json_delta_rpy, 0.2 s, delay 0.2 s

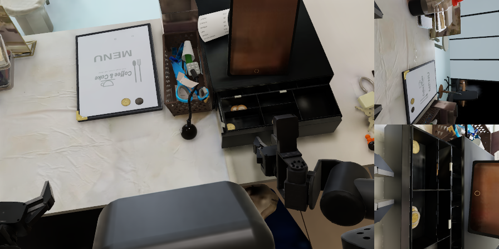R 388 -245 51, 78 1 -63, 1 -100 0, 33. L 337 317 146, 95 -15 -27, -15 -99 0, 107. Camera 7 -9 891, 48 -5 -88, -14 -99 -2

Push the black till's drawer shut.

{"right": {"position": {"x": 28.5, "y": 0.1, "z": -0.2}}}
